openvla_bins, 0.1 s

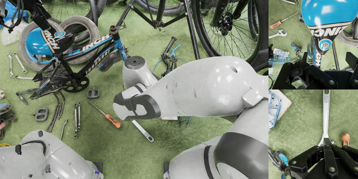R 6 93 867, 1 53 85, -76 55 -34, 0. L -331 -258 713, 28 36 89, -41 -79 45, 89. Camera 908, 0 -54 -84

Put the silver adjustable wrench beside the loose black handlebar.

127 132 132 128 127 128 115 128 128 128 128 128 128 255
